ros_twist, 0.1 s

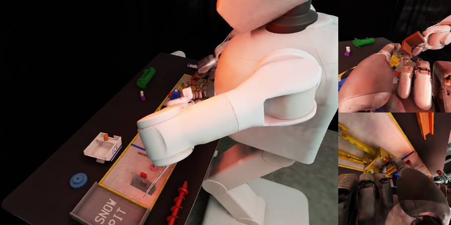R 293 -271 64, 7 15 -99, -99 10 -6, 18, tips -50 -79 195, -47 -104 195, -28 -77 96, -8 -81 90, 9 -89 81. L 296 -113 178, 35 -87 35, -79 -48 -39, 15, tips -49 81 192, -49 106 193, -29 79 95, -10 81 92, 9 87 82. Camera 94 682 765, 27 -68 -68, -93 -36 0

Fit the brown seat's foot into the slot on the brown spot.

right_twist: {linear: {x: 0.000, y: 0.000, z: 0.000}, angular: {x: 0.00, y: 0.00, z: 0.00}}
right_gripper: {position: 0.019}
right_thumb: {thumb_x: 0.000, thumb_y: 0.000, thumb_z: 0.000}
right_index: {index_x: 0.000, index_y: 0.000, index_z: 0.000}
right_middle: {middle_x: 0.000, middle_y: 0.000, middle_z: 0.000}
right_ring: {ring_x: 0.000, ring_y: 0.000, ring_z: 0.000}
right_little: {little_x: 0.000, little_y: 0.000, little_z: 0.000}
left_twist: {linear: {x: 0.166, y: 0.117, z: -0.050}, angular: {x: -0.35, y: 0.83, z: 0.95}}
left_gripper: {position: 0.000}
left_thumb: {thumb_x: 0.000, thumb_y: 0.000, thumb_z: 0.000}
left_index: {index_x: 0.000, index_y: 0.000, index_z: 0.000}
left_middle: {middle_x: 0.000, middle_y: 0.000, middle_z: 0.000}
left_ring: {ring_x: 0.000, ring_y: 0.000, ring_z: 0.000}
left_little: {little_x: 0.000, little_y: 0.000, little_z: 0.000}
